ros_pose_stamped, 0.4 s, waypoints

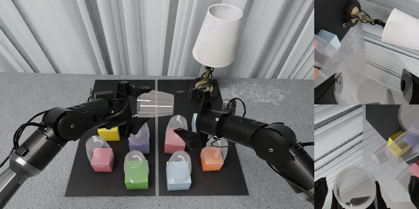R 300 -55 272, 60 69 -41, -56 -1 -83, 99. L 319 40 285, 65 -67 -38, 47 -4 88, 75. Camera -22 4 699, 63 1 -77, 1 -100 0
right_pose: {position: {x: 0.3000, y: -0.0547, z: 0.2722}, orientation: {x: -0.708, y: 0.454, z: -0.078, w: 0.536}}
right_gripper: {position: 0.0987}
left_pose: {position: {x: 0.3194, y: 0.0400, z: 0.2846}, orientation: {x: 0.709, y: 0.430, z: 0.124, w: 0.545}}
left_gripper: {position: 0.0746}

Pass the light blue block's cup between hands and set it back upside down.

right_pose: {position: {x: 0.2960, y: -0.0554, z: 0.2862}, orientation: {x: -0.699, y: 0.445, z: -0.084, w: 0.553}}
right_gripper: {position: 0.0998}
left_pose: {position: {x: 0.3296, y: 0.0346, z: 0.2682}, orientation: {x: 0.704, y: 0.453, z: 0.107, w: 0.536}}
left_gripper: {position: 0.0677}
